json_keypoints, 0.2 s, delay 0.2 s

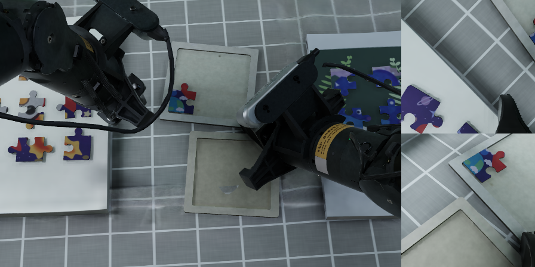R 319 -28 16, 54 55 -64, 71 -70 -1, 0. L 338 117 58, 26 -27 -93, -67 -74 2, 33. Camera -25 19 711, 43 2 -90, 1 -100 -2
{"right": {"points": [254.1, -94.6, 93.0, 311.4, -21.5, 16.4, 325.7, -35.5, 16.3]}, "left": {"points": [306.4, 148.5, 169.7, 319.7, 96.9, 59.0, 355.4, 136.1, 57.7]}}

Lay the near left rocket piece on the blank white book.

{"right": {"points": [254.3, -94.4, 92.8, 311.6, -21.2, 16.2, 325.8, -35.2, 16.1]}, "left": {"points": [329.1, 97.6, 170.6, 354.1, 51.4, 59.2, 378.2, 101.0, 57.7]}}
